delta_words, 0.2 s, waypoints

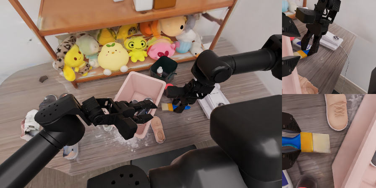R 200 710 288, -17 99 0, -3 0 100, 37. L 46 531 195, 76 58 29, -32 72 -61, 44. Camera 781, 0 88 47, 100 0 0

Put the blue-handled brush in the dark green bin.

R right 24 up 34 away 18 tipaway 1 cw 4 tipleft 12 close 37 L right 0 open 1
